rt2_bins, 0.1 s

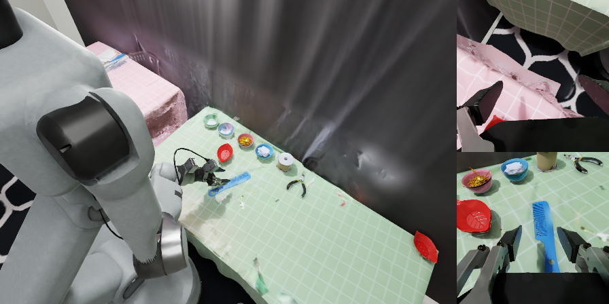R 397 -109 58, 72 -32 -62, -44 -90 -5, 54. L 282 495 70, 21 -34 -92, -84 -55 0, 100. Camera -78 -510 1009, 48 39 -78, 63 -78 0

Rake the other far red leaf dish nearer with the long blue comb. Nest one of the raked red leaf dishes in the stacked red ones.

0 123 130 127 126 128 131 117 128 140 129 131 129 129 0
